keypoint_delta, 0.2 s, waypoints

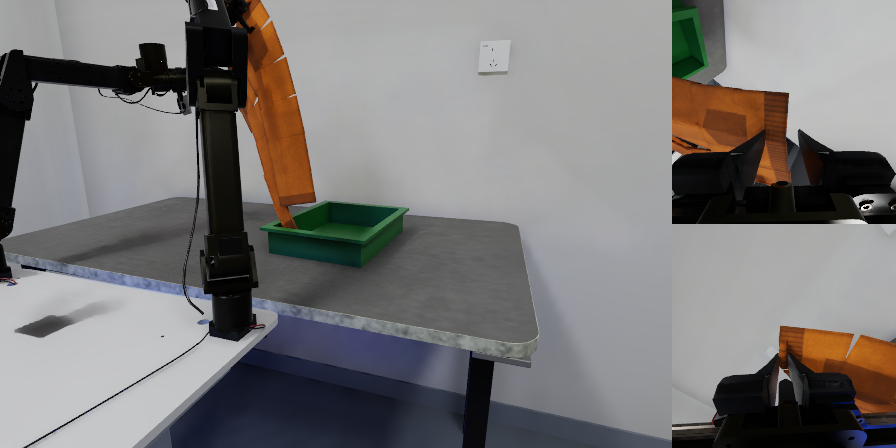R -222 -251 1048, 27 -7 96, 64 76 -13, 12. L -302 -103 1165, 94 -4 35, -27 -72 64, 44. Camera 331, 0 26 97, 100 0 0

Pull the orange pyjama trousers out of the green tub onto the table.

R500500500508509498493491501 L502498501500502496498495502
